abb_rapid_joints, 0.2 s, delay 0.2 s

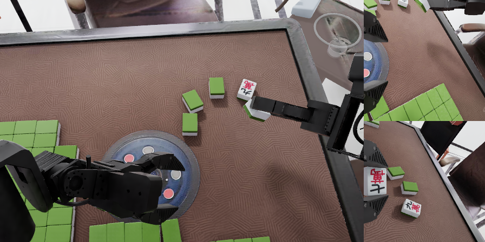R joints -39 -69 53 -110 -121 17 -17, 541 -172 117, 60 57 -56, 10 -75 -65, 49. L joints -70 63 -81 -134 20 34 -38, 371 28 121, 21 -62 -76, -87 24 -43, 67. Camera 161 28 752, 49 -3 -87, -7 -100 0
T_ROB_R: MoveAbsJ [-39.1,-68.7,52.5,-109.9,-121.4,17.5,-16.9], vmax, fine, tool0;
T_ROB_R: g_MoveTo 48.7;
T_ROB_L: MoveAbsJ [-69.7,63.0,-80.8,-134.5,20.4,34.2,-37.9], vmax, fine, tool0;
T_ROB_L: g_MoveTo 67.3;

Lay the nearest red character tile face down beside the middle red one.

T_ROB_R: MoveAbsJ [-37.5,-64.4,48.4,-100.0,-129.9,27.2,-4.9], vmax, fine, tool0;
T_ROB_R: g_MoveTo 4.6;
T_ROB_L: MoveAbsJ [-67.3,65.7,-81.9,-127.2,9.4,12.5,-32.3], vmax, fine, tool0;
T_ROB_L: g_MoveTo 67.8;
